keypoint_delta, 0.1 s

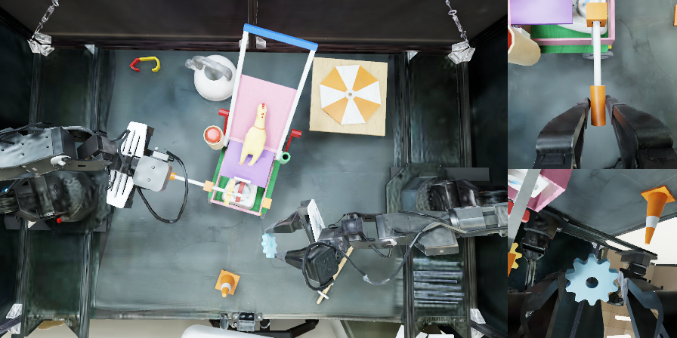R 52 646 -99, -86 47 -18, 33 27 -90, 50. L -173 635 42, 48 87 -13, -26 0 -96, 14. Camera 855, 2 100 8, 100 -2 0

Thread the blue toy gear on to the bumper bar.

R494487495489425523452421544 L500500500503500513496500487
